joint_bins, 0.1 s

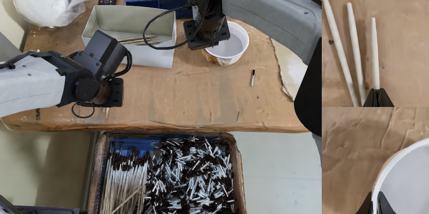R joints 30 137 118 -56 11 15, 471 -78 43, 31 -5 -95, 21 -97 11, 6. L joints -30 98 53 -28 -12 -28, 313 169 23, 36 4 -93, 1 -100 -4, 6. Camera 59 10 553, 39 4 -92, 4 -100 -2

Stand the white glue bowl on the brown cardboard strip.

128 128 138 118 128 129 0 128 121 133 115 132 142 0
